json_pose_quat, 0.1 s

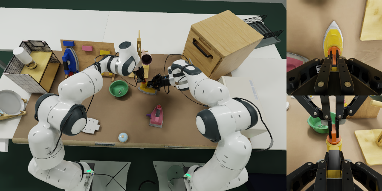R 593 -56 84, 10 86 -50, 99 -12 0, 25. L 598 -13 120, 0 -29 -96, 100 -8 3, 9. Camera -28 -24 1046, 48 1 -88, 3 -100 1
{"right": {"position": [0.593, -0.056, 0.084], "rotation": [0.333, -0.648, -0.575, -0.372], "gripper": 0.025}, "left": {"position": [0.598, -0.013, 0.120], "rotation": [0.109, 0.729, 0.668, -0.099], "gripper": 0.009}}

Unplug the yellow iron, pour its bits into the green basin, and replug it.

{"right": {"position": [0.592, -0.058, 0.080], "rotation": [0.329, -0.652, -0.576, -0.368], "gripper": 0.000}, "left": {"position": [0.597, -0.013, 0.094], "rotation": [0.102, 0.727, 0.672, -0.100], "gripper": 0.000}}
